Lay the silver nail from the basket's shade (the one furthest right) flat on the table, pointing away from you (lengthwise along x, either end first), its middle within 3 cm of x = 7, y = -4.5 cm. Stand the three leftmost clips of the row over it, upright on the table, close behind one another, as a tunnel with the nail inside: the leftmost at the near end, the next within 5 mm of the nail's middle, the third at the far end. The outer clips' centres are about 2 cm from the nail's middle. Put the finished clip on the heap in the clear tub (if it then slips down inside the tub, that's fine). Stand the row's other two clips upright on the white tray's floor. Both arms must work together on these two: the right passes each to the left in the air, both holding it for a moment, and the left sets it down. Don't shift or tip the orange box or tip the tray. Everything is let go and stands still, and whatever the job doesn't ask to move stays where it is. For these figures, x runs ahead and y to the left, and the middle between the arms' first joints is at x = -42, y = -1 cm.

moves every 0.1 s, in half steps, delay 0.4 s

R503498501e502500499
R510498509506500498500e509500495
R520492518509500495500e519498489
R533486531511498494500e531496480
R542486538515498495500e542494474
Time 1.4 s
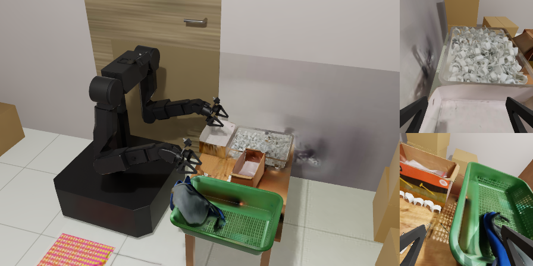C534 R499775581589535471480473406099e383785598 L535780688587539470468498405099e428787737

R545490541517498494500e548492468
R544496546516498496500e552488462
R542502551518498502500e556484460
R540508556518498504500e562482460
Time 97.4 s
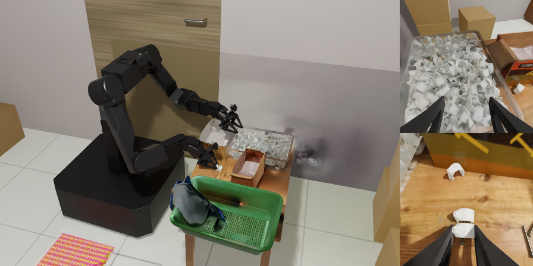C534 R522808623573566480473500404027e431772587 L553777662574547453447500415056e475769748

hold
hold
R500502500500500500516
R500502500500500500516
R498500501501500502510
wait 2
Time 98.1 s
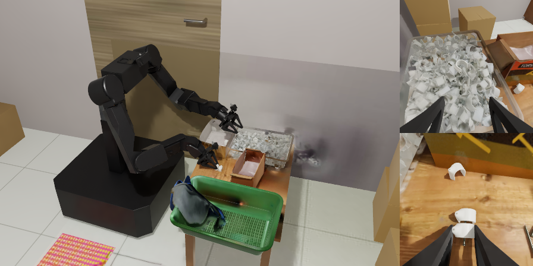C534 R522808623573566480473500404029e432772587 L553777662574547453447500415056e475769748

hold
R499484503
R494470502
R499444503
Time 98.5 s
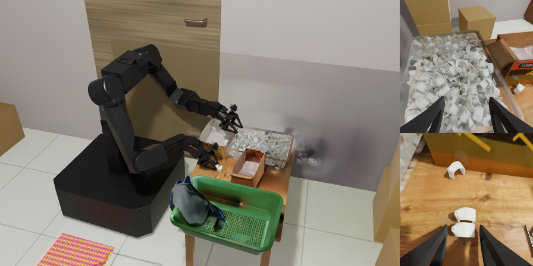C534 R522809623572566480473500404042e432772587 L553777662574547453447500415056e475769748

R502428499498494494500
R539438484495484487500
R568460471495476485500
R546486464496488495500
R543496450494496496500
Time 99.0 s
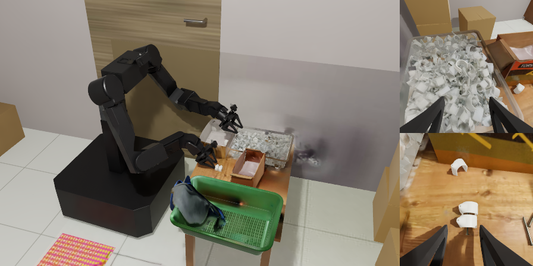C534 R519805625570569481473501404042e432771587 L553777662574547453447500415056e475769748

R546502464495490493500
R548502461493492494500
R534498460495498498500
R525502463
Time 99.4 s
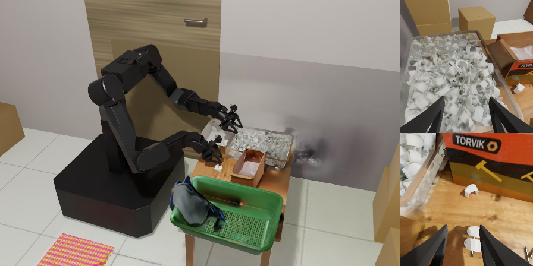C534 R528799626577564492488502401042e435767582 L553777662574547453447500415056e475769748

R523506470
R523508475
R523504481
R524498489497500497500
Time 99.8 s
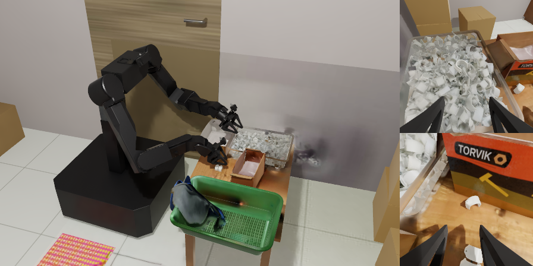C534 R534801624579562497495502400042e437765581 L553777662574547453447500415056e475769748

R519492495
R520494491
R521496492
R521498492
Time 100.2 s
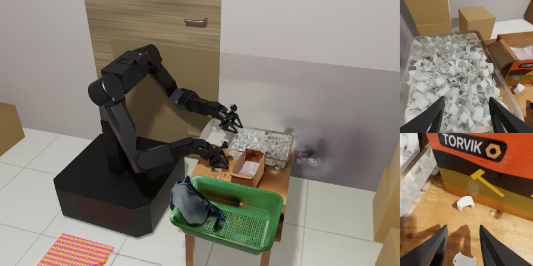C534 R536804621578562495494500400042e437765581 L553777662574547453447500415056e475769748

R517492494
R514486493
R514484493
R514484493
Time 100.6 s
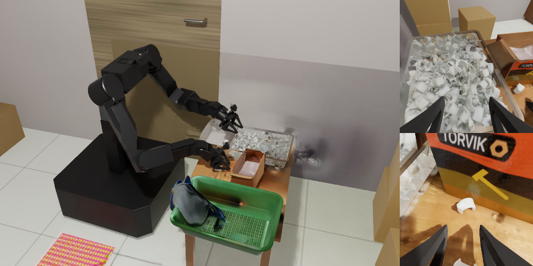C534 R538806621579562496495500400042e438765582 L553777662574547453447500415056e475769748

R513484495
R513484495
R509488497
R504496499
hold
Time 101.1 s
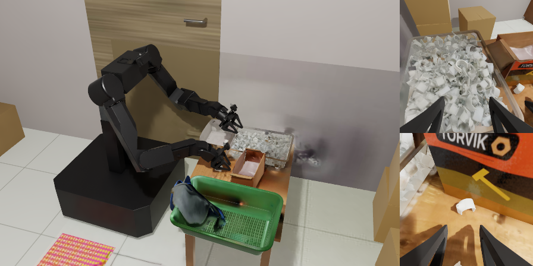C534 R538806621579562495494500400042e439765583 L553777662574547453447500415056e475769748

hold
R508504499
R516510498
R522512496
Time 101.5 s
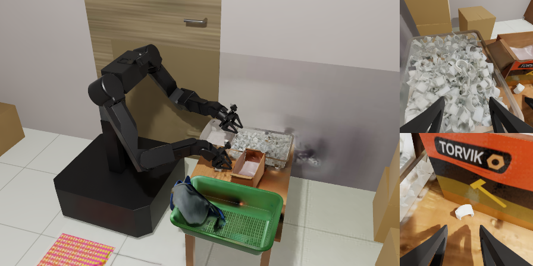C534 R540805620579561495494499400042e440764583 L553777662574547453447500415056e475769748

R519512495
R513510495
R509510497
R511508496
R511504496
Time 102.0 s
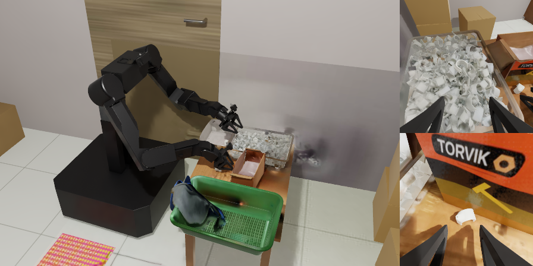C534 R543806621579561495494500400042e441764584 L553777662574547453447500415056e475769748

R511504496
R512506498
R508504499
R504500499
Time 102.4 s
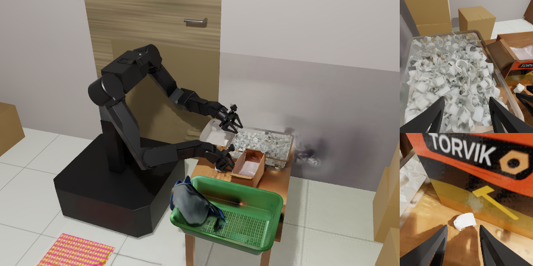C534 R545808620579561495494499400042e443763585 L553777662574547453447500415056e475769748

hold
hold
R501500497500500500481
R501500497500500500481
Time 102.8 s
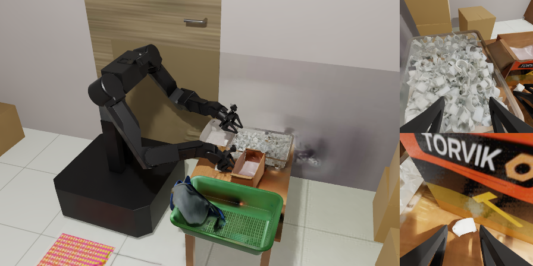C534 R546809620579561495494499400042e444763586 L553777662574547453447500415056e475769748

R499500498500500500491
R500500500500500500495
R500500500500500500495
R500500500500500500495
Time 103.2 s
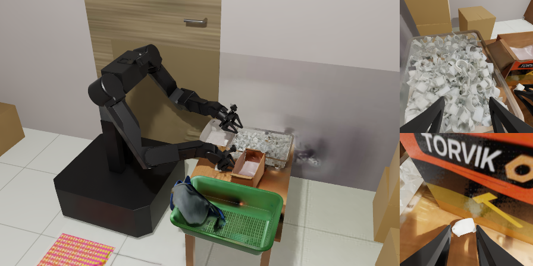C534 R546809620579561495494499400030e444763586 L553777662574547453447500415056e475769748

R494486500500500500505
R485474501
R474452505
R461440497499500498500
R441456502499512496500
R428476518499522496500
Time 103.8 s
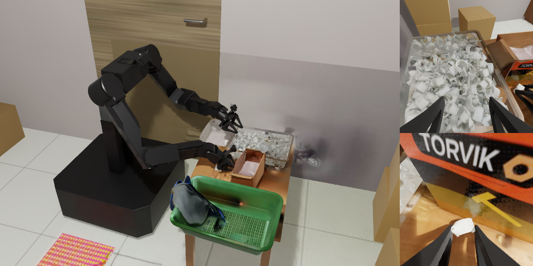C534 R546808620578562495494500400028e444763586 L553777662575547453447500415056e475769748

R433510537503512503500
R432520542503514503500
R429508534502526499500
R441512547505514502500
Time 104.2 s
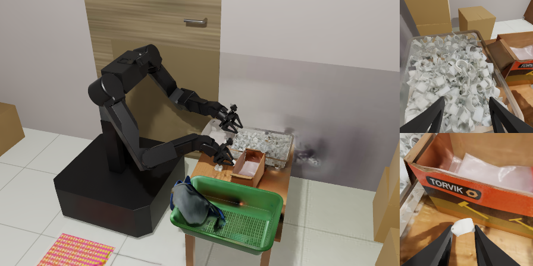C534 R540796617579559485483499401028e441763583 L553777662575547453447500415056e475769748

R438518551505514502500
R438508527502522499500
R445516537503512503500
R454516536503510503500
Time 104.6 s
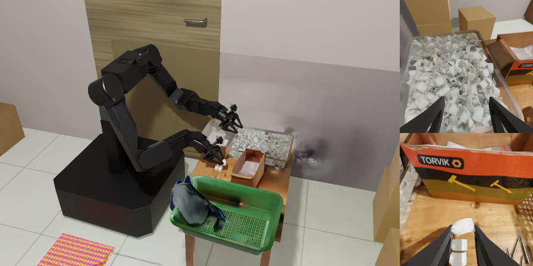C534 R528797620575560472466499406028e438768587 L553777662575547453447500415056e475769748

R458512526503512501500
R458514526501510502500e471532538
R466516523e461536538
R470534517507508508500
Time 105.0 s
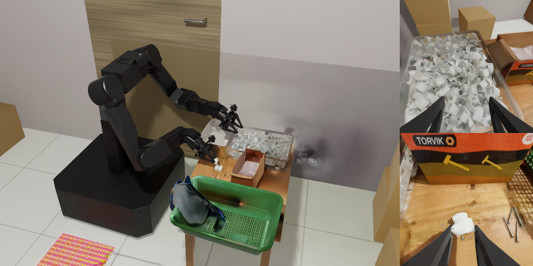C534 R519798623570560462453499412028e437771593 L553777662575547453447500415056e475769748

R480528503501510504500
R485524505501508502500e466528536
R482526509501504504500e457532539
R481534507505504507500
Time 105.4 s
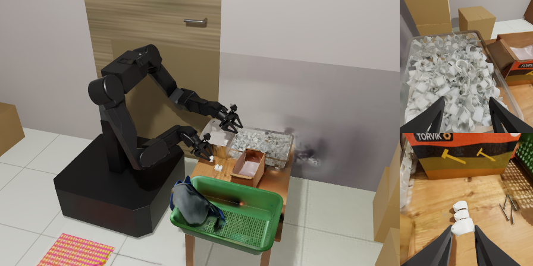C534 R513798626568560458447500415028e434775599 L553777662575547453447500415056e475769748

R493526498
R497520499e478514521
R493518505e478514521
R484520508
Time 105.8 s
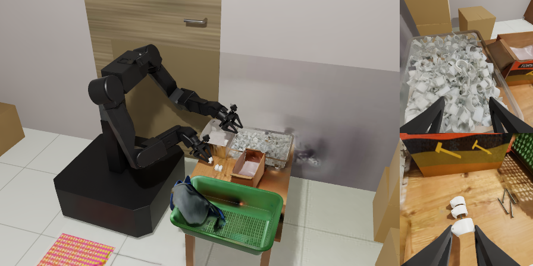C534 R512800626566560455444500417028e429779604 L553777662575547453447500415056e475769748

R487516505
R488514507
R488514507
R489512506
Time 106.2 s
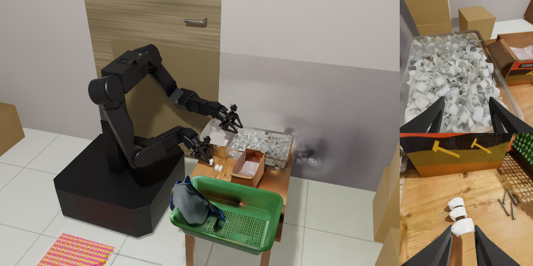C534 R514801625566560454443500418028e427780606 L553777662575547453447500415056e475769748

R495506504
hold
hold
hold
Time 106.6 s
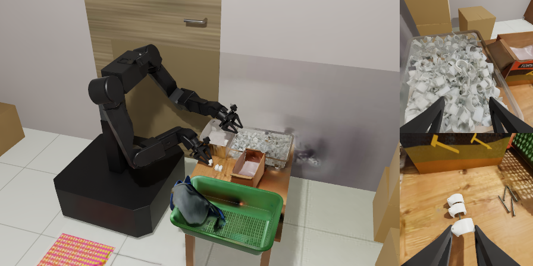C534 R512803626565560454443500418028e426781606 L553777662575547453447500415056e475769748

R508506499
R515512495
R511512494
R509508490499500498500
R511508494
R508512493
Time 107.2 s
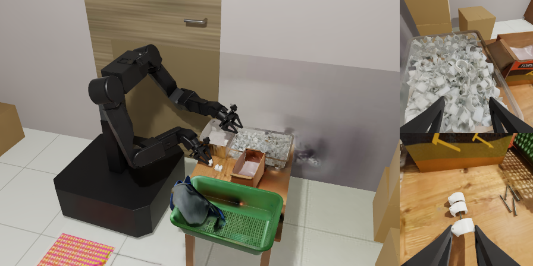C534 R513804626566560455444500417028e426781607 L553777662575547453447500415056e475769748

R507514495
R507512495
R504510494
R503510497
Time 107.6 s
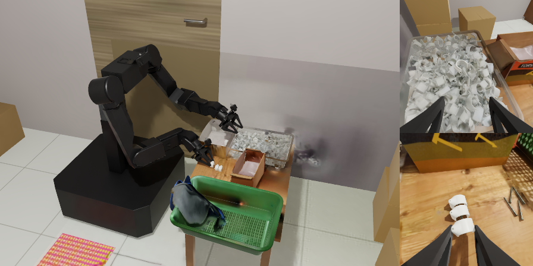C534 R515806625567559455444500417028e426781608 L553777662575547453447500415056e475769748

R503506497
hold
hold
hold
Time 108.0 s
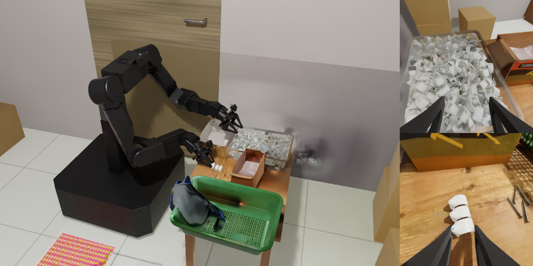C534 R516808625567559455444500417028e426781608 L553777662575547453447500415056e475769748

R499500498503500501514
R500500500502500499514
R501498497500500500510
hold
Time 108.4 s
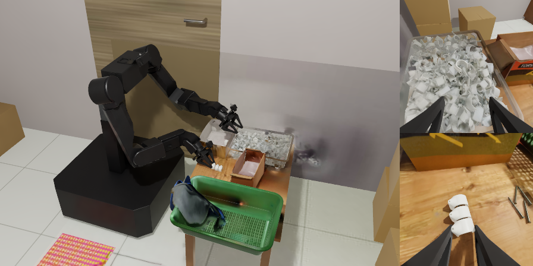C534 R517808625566560455444500417028e426781609 L553777662575547453447500415056e475769748

R502496499
R502496499
R500482500
R496470501
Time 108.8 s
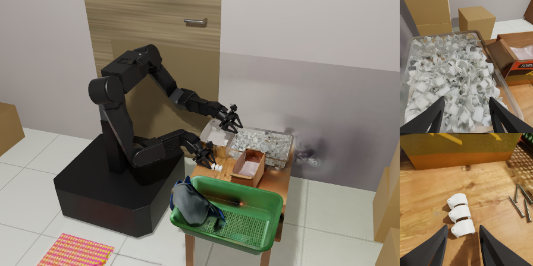C534 R516809625566561455444500417041e426781609 L553777662575547453447500415056e475769748

R498448505
R499434498498498494500
R489426474497486492500
R472430459498476494500
R460436438496474495500e450484393
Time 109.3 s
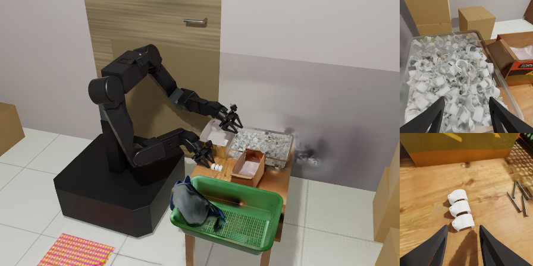C534 R514807626564563456443499418041e426781607 L553777662575547453447500415056e475769748

R463440445498474494500e447478400
R467454463502480495500
R466470466501482497500
R469478469502484499500
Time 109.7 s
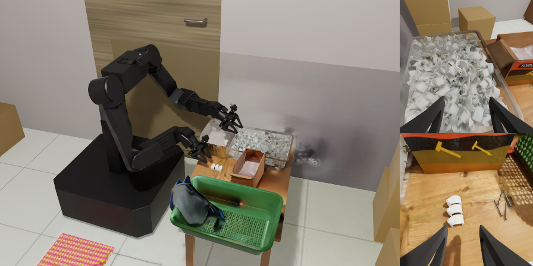C534 R510796622569562462453499412041e425778596 L553777662575547453447500415056e475769748

R471476468499488498500
R480482475499492498500
R483488483500494500500
R483490483501494502500
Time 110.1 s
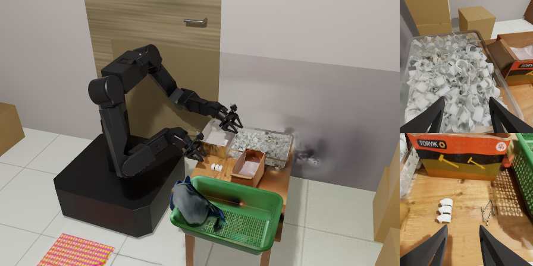C534 R504789616575561474467500405041e417775582 L553777662575547453447500415056e475769748

R482492481501494502500
R484490480498496501500
R486494484498496501500
R486494486500494500500
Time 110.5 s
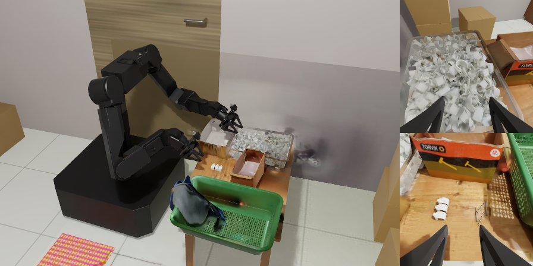C534 R501786613577561479474500404041e413772575 L553777662575547453447500415056e475769748

R485494482
R486494484498498501500
R491498493
R493500494
